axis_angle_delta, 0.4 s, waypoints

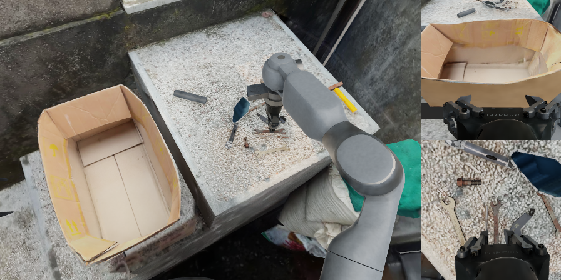R 638 -308 266, -1 -18 -98, 100 0 -1, 29. L 389 490 320, 30 -70 -64, -92 -39 0, 101. Camera 145 -2 1103, 47 -9 -88, -5 -100 7

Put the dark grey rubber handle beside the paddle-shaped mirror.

right position: 4.1 7.6 3.7; rotation: 0.83 -0.50 -0.25 16.8; gripper: 7.2
left position: 0.0 0.0 0.0; rotation: 0.12 0.29 0.95 0.1; gripper: 10.2
